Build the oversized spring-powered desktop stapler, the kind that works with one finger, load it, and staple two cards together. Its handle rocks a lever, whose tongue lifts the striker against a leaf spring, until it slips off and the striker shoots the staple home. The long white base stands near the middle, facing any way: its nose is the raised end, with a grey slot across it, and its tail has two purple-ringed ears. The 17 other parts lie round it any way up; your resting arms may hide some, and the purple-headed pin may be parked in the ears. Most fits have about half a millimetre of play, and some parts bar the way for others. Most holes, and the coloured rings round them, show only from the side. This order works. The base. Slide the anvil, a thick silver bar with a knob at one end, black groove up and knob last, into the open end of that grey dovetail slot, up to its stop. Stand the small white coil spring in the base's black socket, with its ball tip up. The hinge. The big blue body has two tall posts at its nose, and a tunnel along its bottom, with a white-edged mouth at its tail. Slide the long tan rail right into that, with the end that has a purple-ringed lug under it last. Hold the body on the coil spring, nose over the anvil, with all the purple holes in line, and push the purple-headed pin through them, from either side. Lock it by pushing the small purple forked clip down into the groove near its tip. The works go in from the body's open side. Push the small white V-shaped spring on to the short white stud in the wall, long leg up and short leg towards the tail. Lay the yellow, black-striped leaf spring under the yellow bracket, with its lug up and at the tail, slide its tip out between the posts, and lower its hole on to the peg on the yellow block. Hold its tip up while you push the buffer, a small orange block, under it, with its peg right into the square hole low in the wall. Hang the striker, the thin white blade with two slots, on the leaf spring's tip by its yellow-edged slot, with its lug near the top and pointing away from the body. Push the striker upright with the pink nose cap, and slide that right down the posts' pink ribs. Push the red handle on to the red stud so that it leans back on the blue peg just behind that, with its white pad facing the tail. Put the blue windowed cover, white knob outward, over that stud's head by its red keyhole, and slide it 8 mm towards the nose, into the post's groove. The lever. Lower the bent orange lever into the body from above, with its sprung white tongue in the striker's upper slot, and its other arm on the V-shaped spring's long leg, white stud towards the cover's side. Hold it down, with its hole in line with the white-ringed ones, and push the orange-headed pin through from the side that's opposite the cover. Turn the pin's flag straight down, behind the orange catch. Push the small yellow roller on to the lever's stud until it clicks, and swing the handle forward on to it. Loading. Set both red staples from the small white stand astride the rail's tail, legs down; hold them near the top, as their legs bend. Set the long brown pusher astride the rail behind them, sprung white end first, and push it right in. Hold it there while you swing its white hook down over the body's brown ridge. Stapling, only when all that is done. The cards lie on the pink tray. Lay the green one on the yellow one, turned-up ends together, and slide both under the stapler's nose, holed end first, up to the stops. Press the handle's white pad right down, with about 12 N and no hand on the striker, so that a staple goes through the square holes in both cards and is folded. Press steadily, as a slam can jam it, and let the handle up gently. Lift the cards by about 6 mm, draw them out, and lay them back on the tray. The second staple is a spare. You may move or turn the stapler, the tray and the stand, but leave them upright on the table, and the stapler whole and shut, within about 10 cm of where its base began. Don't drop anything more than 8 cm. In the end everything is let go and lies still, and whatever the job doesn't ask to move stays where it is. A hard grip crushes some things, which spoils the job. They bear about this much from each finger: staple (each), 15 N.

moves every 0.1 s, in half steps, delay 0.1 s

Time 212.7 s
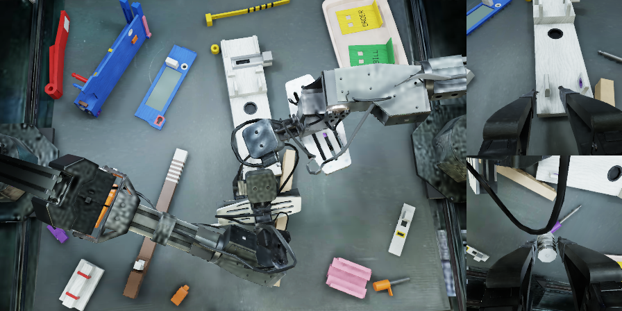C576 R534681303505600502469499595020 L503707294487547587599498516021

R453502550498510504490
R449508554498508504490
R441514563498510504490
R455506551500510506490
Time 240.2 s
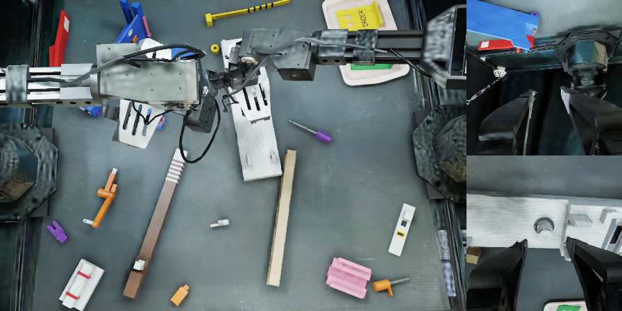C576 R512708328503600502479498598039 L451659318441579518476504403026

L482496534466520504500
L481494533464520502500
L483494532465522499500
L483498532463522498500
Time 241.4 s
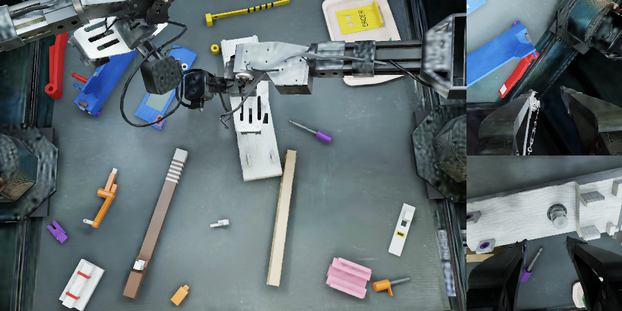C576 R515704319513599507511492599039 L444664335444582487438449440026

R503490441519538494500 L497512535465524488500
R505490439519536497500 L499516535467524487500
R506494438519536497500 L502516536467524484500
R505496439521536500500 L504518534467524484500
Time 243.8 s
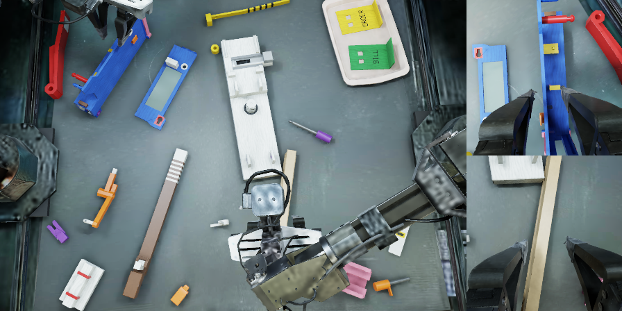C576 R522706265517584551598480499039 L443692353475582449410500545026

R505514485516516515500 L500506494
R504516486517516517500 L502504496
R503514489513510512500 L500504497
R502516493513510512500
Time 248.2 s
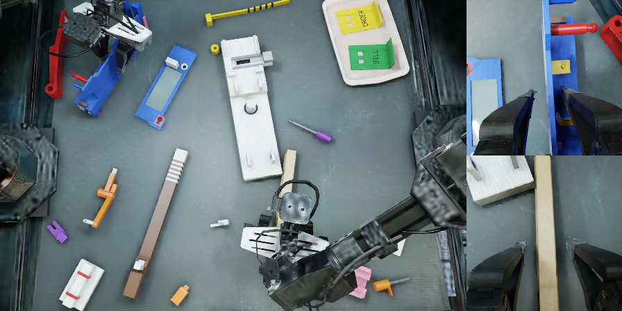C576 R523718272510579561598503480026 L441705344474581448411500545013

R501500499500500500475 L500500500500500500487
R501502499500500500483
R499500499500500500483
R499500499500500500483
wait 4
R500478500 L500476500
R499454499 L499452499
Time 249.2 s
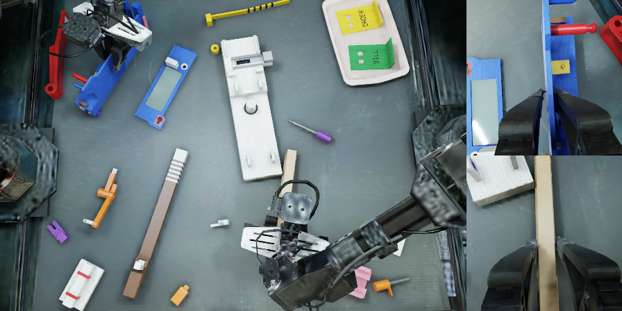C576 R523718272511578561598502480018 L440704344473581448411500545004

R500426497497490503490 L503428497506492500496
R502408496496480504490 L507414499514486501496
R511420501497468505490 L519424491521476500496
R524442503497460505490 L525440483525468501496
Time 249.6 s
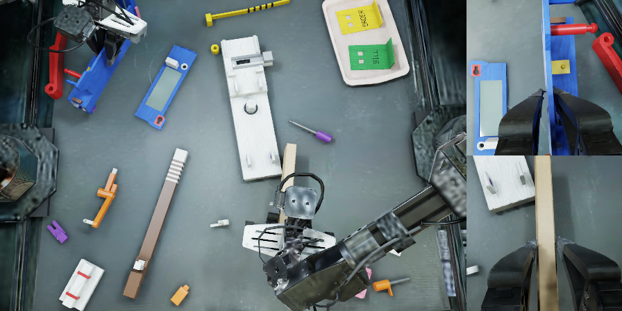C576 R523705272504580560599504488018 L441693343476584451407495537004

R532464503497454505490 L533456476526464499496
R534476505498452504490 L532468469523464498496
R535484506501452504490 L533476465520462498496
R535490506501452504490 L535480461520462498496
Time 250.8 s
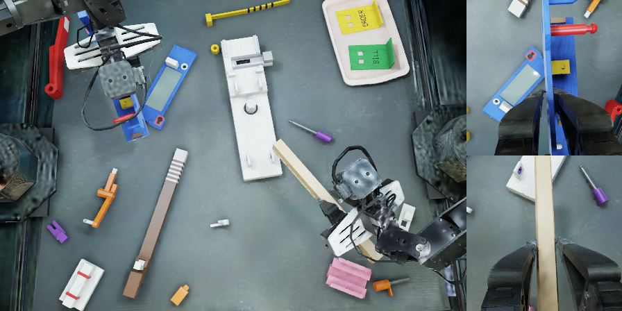C576 R541696276454578543576510564018 L458682328508596474409497460004

R521512508510452499490 L542496460502458487496
R518512508510450499490 L543498459501458486496
R512512511510452499490 L545498460498458486496
R505512512510452499490 L546498462497458484496
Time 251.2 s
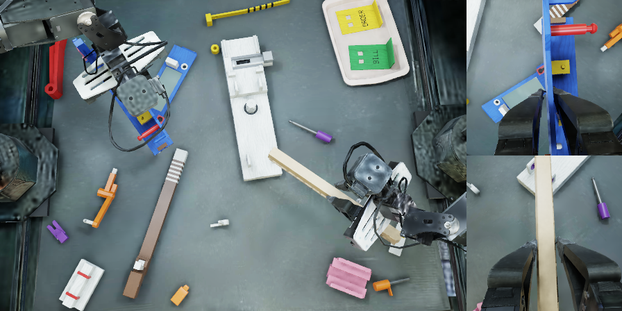C576 R544696278442575531555508583018 L463681322521596480423503436004

R489514515511454501490 L545500463494458484496
R476514518511458501490 L543502461491458484496
R465516518509472498490 L543504464488460484496
R461516513507484496490 L540504467488462484496
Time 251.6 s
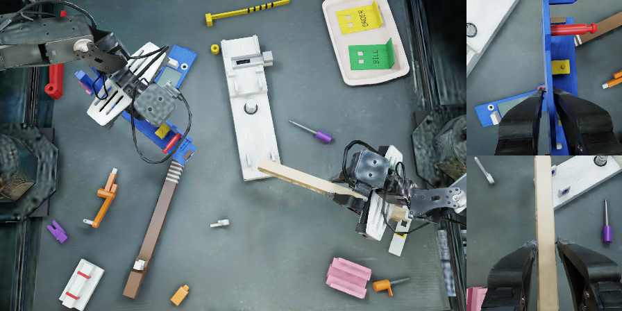C576 R541696281434573520534505594018 L469682316534593483443506418004

R473516508504492496490 L530504479494474490496
R472512501503494497490 L529502485494478490496
R472512501 L526506485492478491496
R470510503 L526506487491478490496
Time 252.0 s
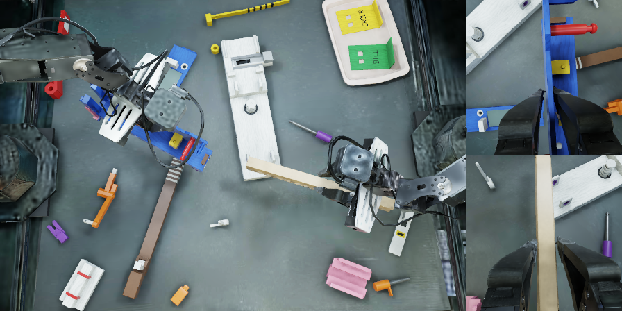C576 R536697283434573519531503595018 L472683312541590485457504410004

R474510504 L525504489492482491496
R483510499 L523504493493484493496
R490510498 L522506494493486493496
R493510495 L519512494493486493496
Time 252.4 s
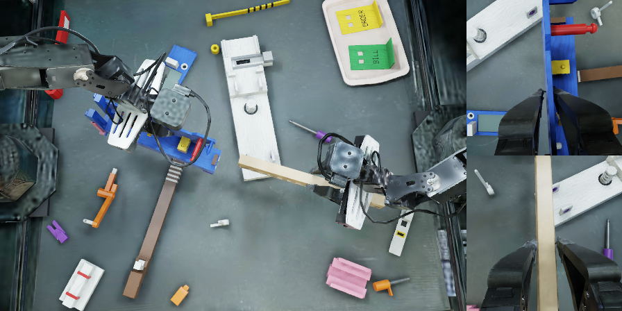C576 R534697284434573519531503595018 L474684311546587485466502406004

R495510494 L520512495493484493496
R495510497 L516510497495488494496
R495510497 L513504499497494497496
R497508497 L510502502
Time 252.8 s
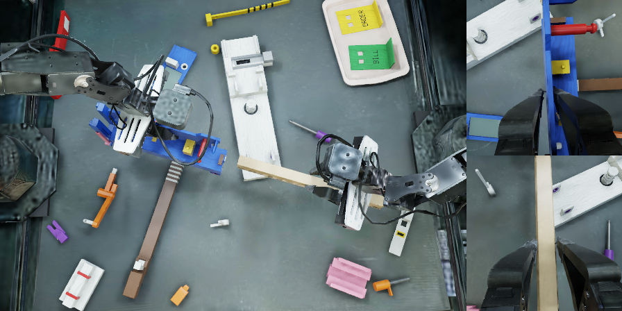C576 R533697284435573519531502595018 L475685310550586486472500404004

R499506499 L510502502
L510500502
L510500502
L508500503
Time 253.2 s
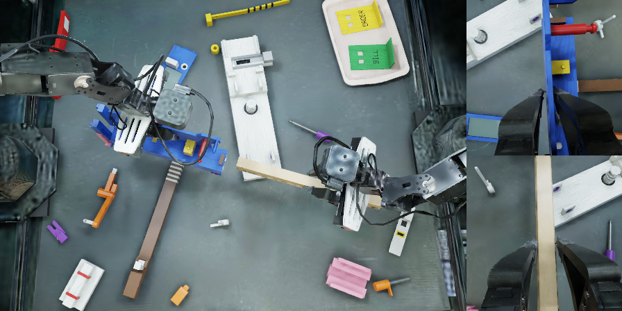C576 R533698284435574519530502595018 L475685310550585486473500404004

L507502502
L507500502
L505498503
L504496502
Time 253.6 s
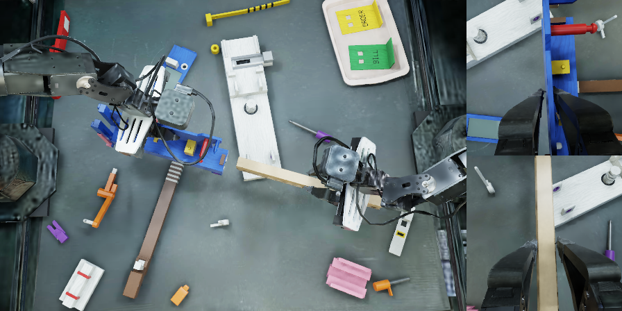C576 R533698284435574519530502595018 L475686310550586486473500404004

hold
hold
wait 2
R494502500
R487504501
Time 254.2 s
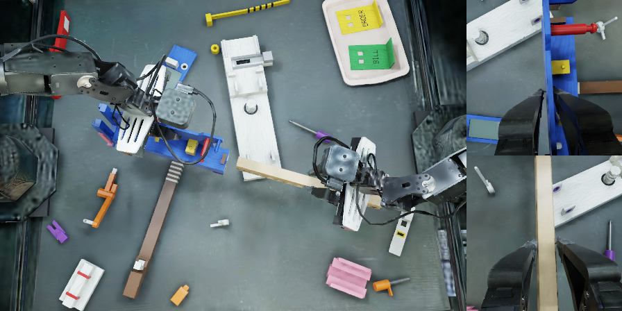C576 R533698284435574519530502595018 L476686310550585486473500404004

R484504501
R484504501
R483504499
R482504498
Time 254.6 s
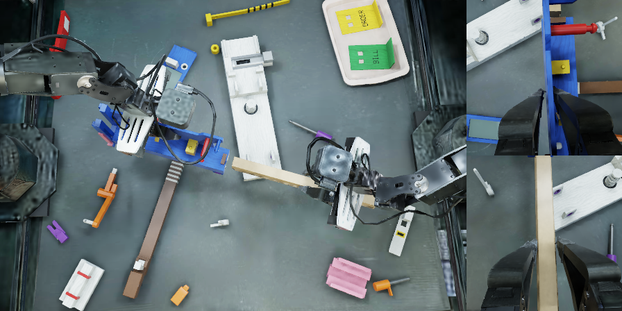C576 R531699284435574519530501596018 L476686310550585486473500404004

R487502501
R493500498
hold
hold
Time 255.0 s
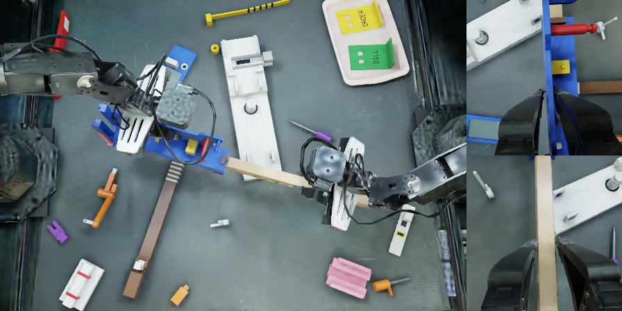C576 R529700284435574519530501596018 L476686310550585486473500404004

hold
R497498497
hold
hold
hold
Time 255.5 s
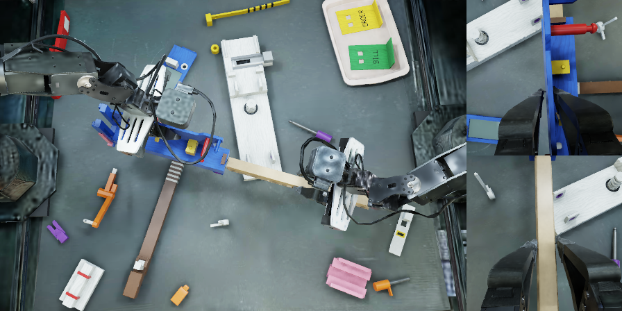C576 R529699284435574519530502595018 L476686310550585486473500404004

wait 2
R499498501
R496498501500500503490
R490498504
R486500505
R481500509
R480500507
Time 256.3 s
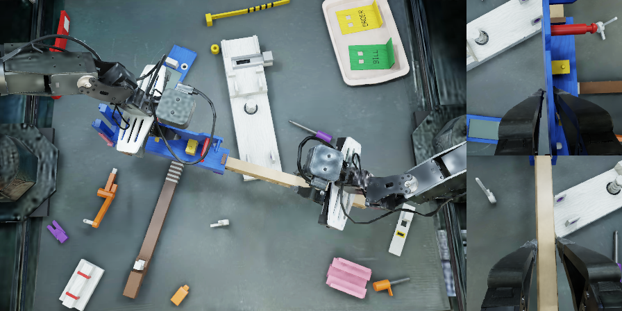C576 R526699284434573519531503595018 L476686310550585486473500404004

R484500506
R487500506
R484500506
R484502506
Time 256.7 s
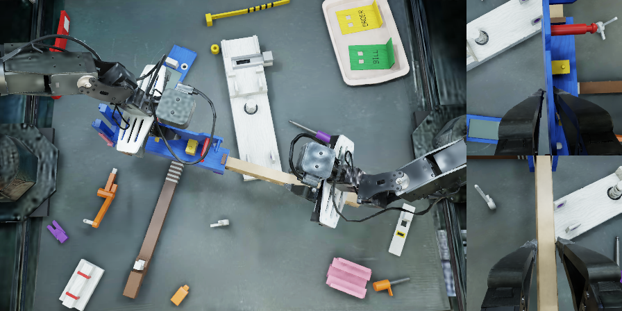C576 R524699285434573519531503595018 L476686310550585486473500404004

R484498503
R491498505
R496498501
hold
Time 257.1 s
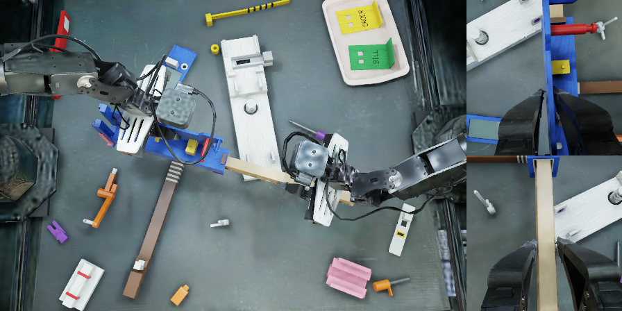C576 R522699286434573519531503595018 L476686310550585486473500404004

hold
hold
hold
hold
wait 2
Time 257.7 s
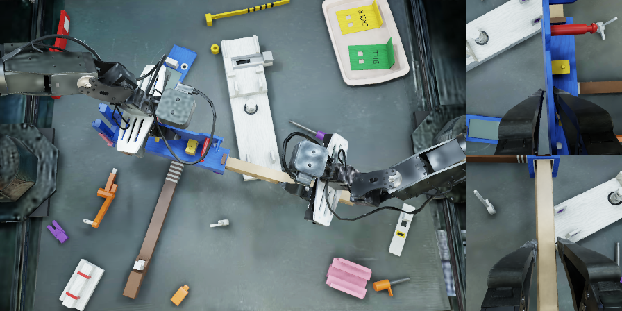C576 R522699286434573519530502595018 L476686310550585486473500404004

R483498507
R467500511
R454500514
R453502513
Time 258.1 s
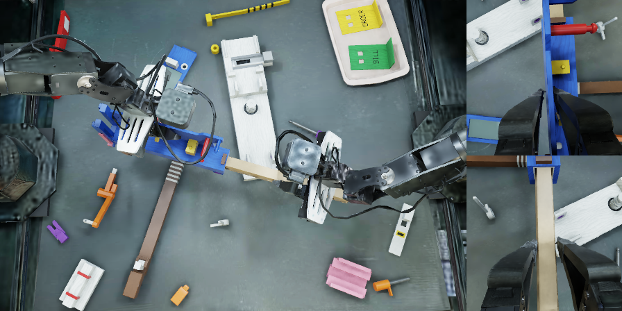C576 R517699287434573519530502595018 L476686310550585486473500404004

R451500514499500499490
R452498516
R467498508
R471498507
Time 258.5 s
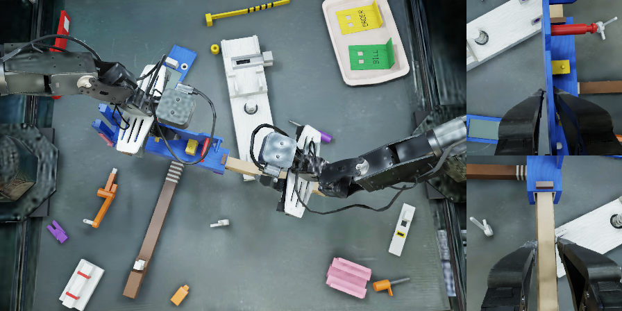C576 R509699290435573519530501596018 L476686310550585486473500404004

R471498507
R470498508
R480498505
R484498506
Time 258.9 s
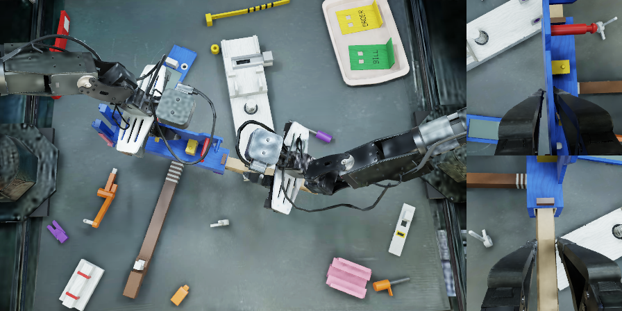C576 R505699291435573519530501596018 L476686310550585486473500404004

R486498505
R483498505
R483498505
R483496505
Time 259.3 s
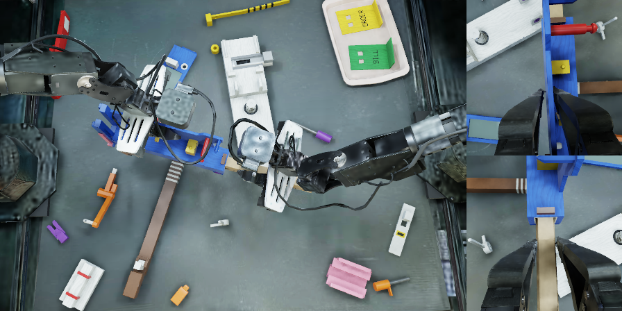C576 R502699292435573519530501595018 L476686310550585486473500404004

R484496503
R491498502
R494496502
R499496501
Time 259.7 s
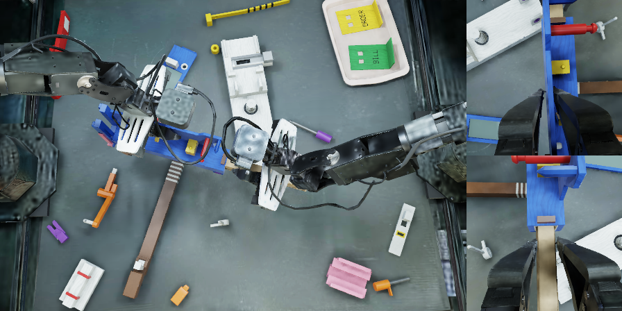C576 R501699292435574519530501595018 L476686310550585486473500404004

hold
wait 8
R500498500500500500514
R500498500500500500513
R501500499500498500511
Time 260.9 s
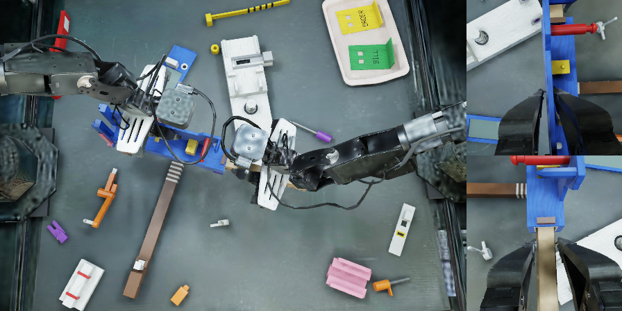C576 R500699292435574519530502595029 L476686310550585486473500404004

R499496499
R522498491
R545500484
R563506481
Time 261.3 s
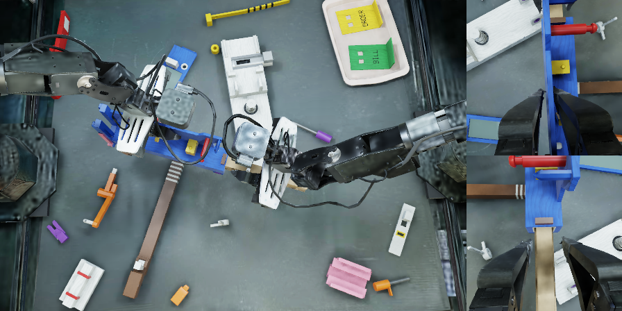C576 R503698293434573519530502595030 L476686310550585486473500404004

R571510472
R574512472
R575514476
R550512484
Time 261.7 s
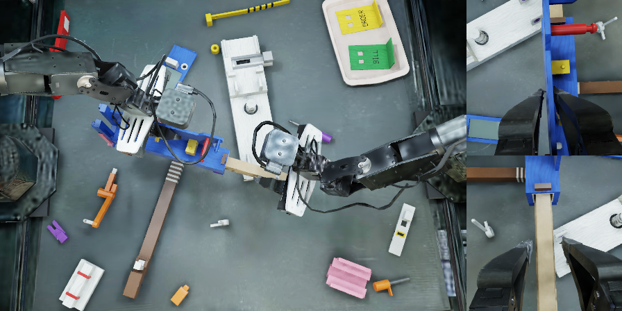C576 R514698289434573519530503595030 L476686310550585486473500404004

R548514484
R546514488
R548514484
R536514489
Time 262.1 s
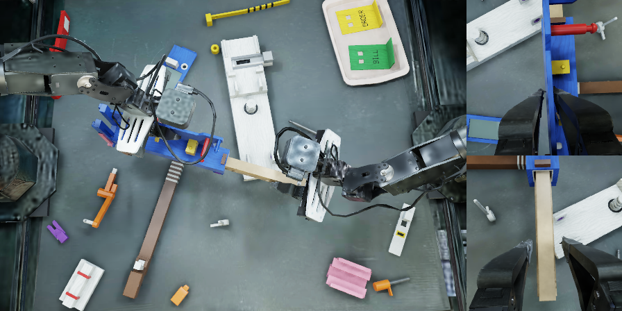C576 R520699286434573518530503595030 L476686310550585486473500404004

R532516490
R529514493
R529516490
R527514492
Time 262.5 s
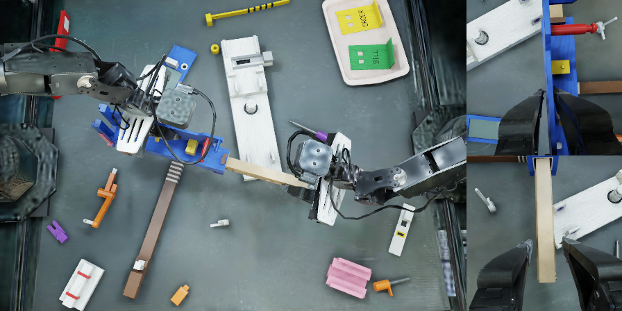C576 R524699285434572518530503595030 L476686310550585486473500404004

R527516494
R526514493
R526516493
R519514494
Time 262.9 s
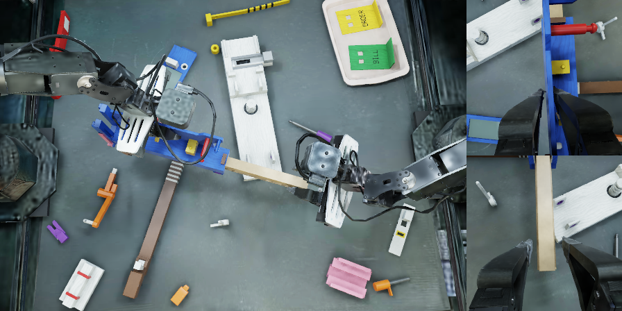C576 R527699284433572518530504595030 L476686310550585486473500404004

R513516496
R510514499
R511514498
R510514499
R510514499
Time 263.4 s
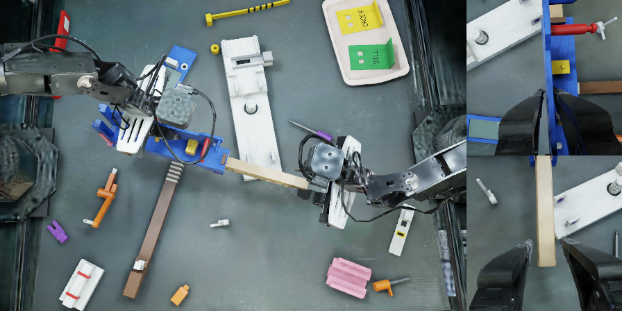C576 R528699284434573518529503596030 L476686310550585486473500404004

R509512498
R504510499
R503508500
R501506501
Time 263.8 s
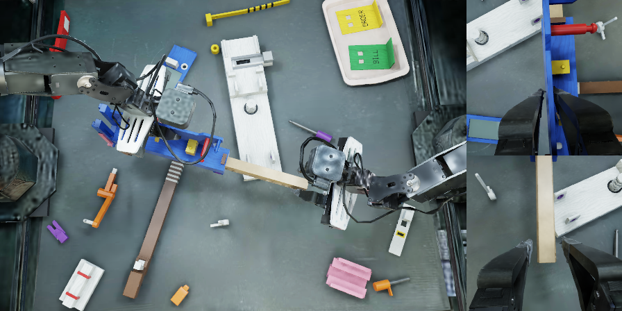C576 R528700284434573518529502596030 L476686310550585486473500404004

hold
hold
hold
hold
R500498500500500500471
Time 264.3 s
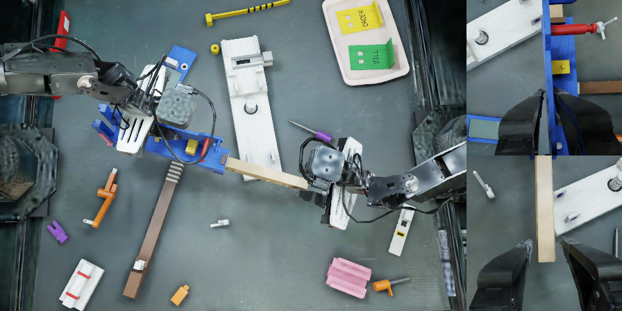C576 R529701284435573518529502596030 L476686310550585486473500404004

R500500500500500500471
R500500500500500500483
R500500500500500500483
R500500500500500500483
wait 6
R480498505
R460500512
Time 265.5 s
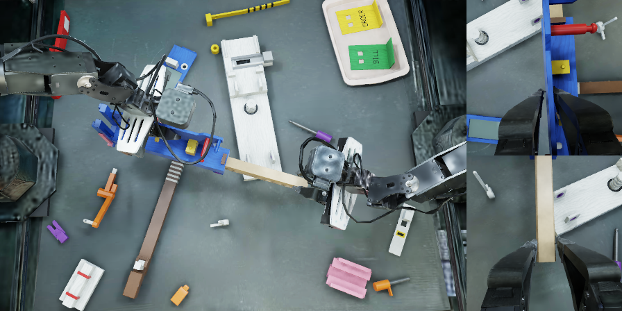C576 R528701284435573518529502596018 L476686310550585486473500404004

R444498518499502499490
R435492518
R434490519
R432490517496502501490
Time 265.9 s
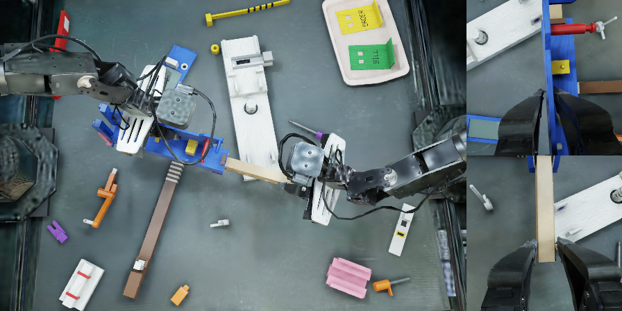C576 R520701287436574519529501596018 L476686310550585486473500404004

R435488518
R442490517
R458490510
R463490509
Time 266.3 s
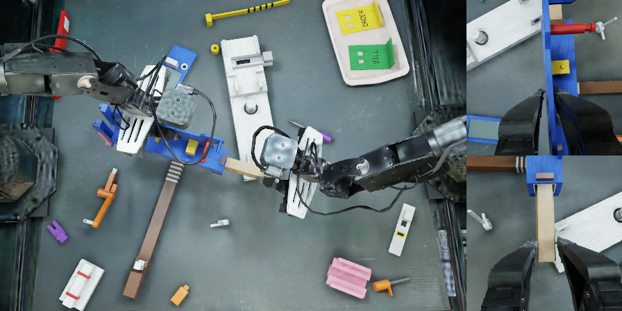C576 R511701289436575518529502596018 L476686310550585486473500404004

R465490509
R470488508
R473490508
R474488507
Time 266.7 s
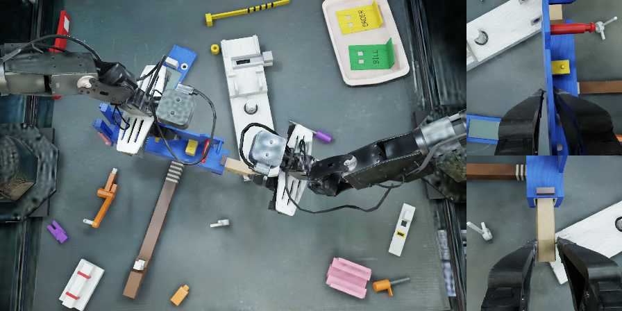C576 R508701290436575518529502596018 L476686310550585486473500404004

R473488508
R477490507
R478490506
R478488509
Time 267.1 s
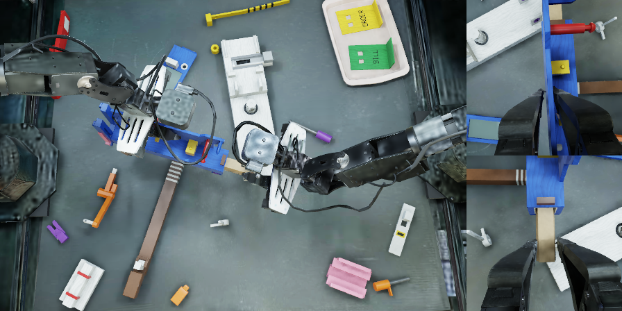C576 R505701291436575518529502596018 L476686310550585486473500404004

R477490507
R483490507
R486488505
R488490505
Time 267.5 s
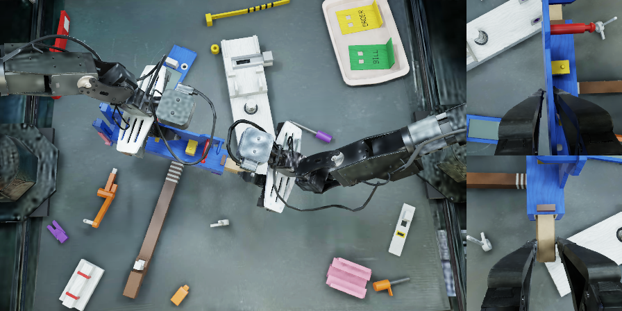C576 R503701291436575518529502596018 L476686310550585486473500404004

R490488504
R491490505
R490490504
R491490502
R494490502
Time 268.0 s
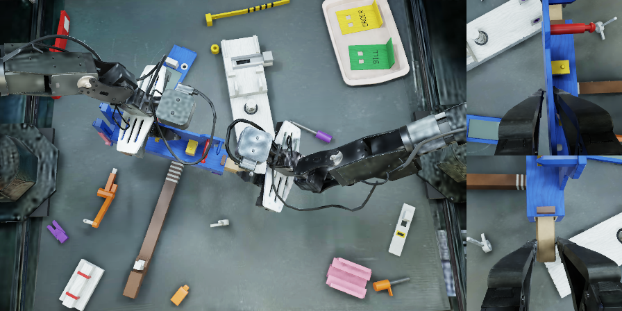C576 R503701291436575518529502596018 L476686310550585486473500404004

R496492501
R497492503
R497496503
R499496501
R499494501
R499496501
R499496501
hold
R499496501
hold
R500498500500500500514
R500498500500500500508
R500498500500500500506
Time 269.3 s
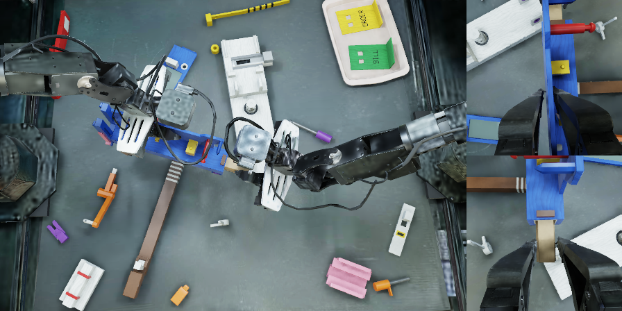C576 R502700292435574518530503595027 L476686310550585486473500404004

R503502497
R519488488
R532474485
R548462484500498497500
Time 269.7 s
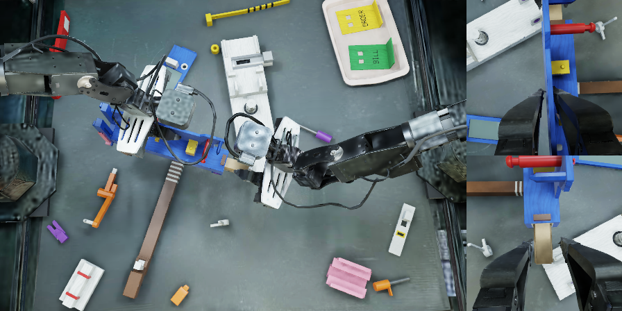C576 R503696292435574518531504595026 L476686310550585486473500404004

R559466482500498492500
R573482494498502486500
R585500508498506480500
R590510517498508477500
